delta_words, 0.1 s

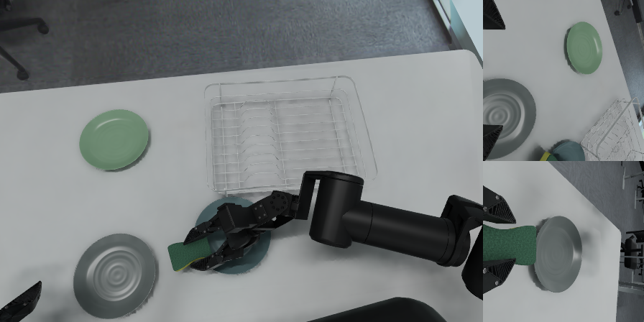R -108 742 117, -79 54 -30, -35 1 94, 46. L -396 628 73, 31 71 63, 89 0 -45, 108. Camera 819, 0 91 41, 100 0 0

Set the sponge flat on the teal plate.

R right 29 down 1 away 14 tipaway 1 ccw 2 close 11 L right 0
